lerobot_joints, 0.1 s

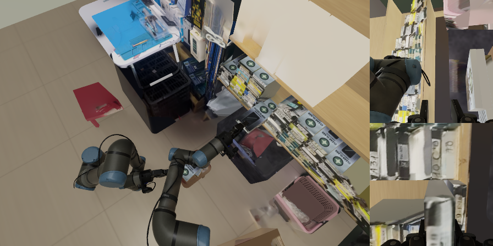R joints -46 -120 -81 23 48 89, 771 -72 502, 100 2 1, 1 0 -100, 30. L joints -131 -130 -139 102 107 96, 342 6 255, 88 -42 21, 21 -4 -98, 30. Camera 249 -277 1462, 26 36 -90, 82 -57 0
{"right_j1.pos": -46.0, "right_j2.pos": -119.6, "right_j3.pos": -81.2, "right_j4.pos": 22.8, "right_j5.pos": 48.3, "right_j6.pos": 88.6, "right_grip.pos": 35, "left_j1.pos": -131.2, "left_j2.pos": -129.9, "left_j3.pos": -139.0, "left_j4.pos": 102.4, "left_j5.pos": 106.6, "left_j6.pos": 96.4, "left_grip.pos": 35}

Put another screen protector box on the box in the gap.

{"right_j1.pos": -47.1, "right_j2.pos": -121.5, "right_j3.pos": -78.7, "right_j4.pos": 22.1, "right_j5.pos": 49.4, "right_j6.pos": 88.7, "right_grip.pos": 0, "left_j1.pos": -135.6, "left_j2.pos": -129.7, "left_j3.pos": -136.7, "left_j4.pos": 97.8, "left_j5.pos": 114.8, "left_j6.pos": 96.6, "left_grip.pos": 34}
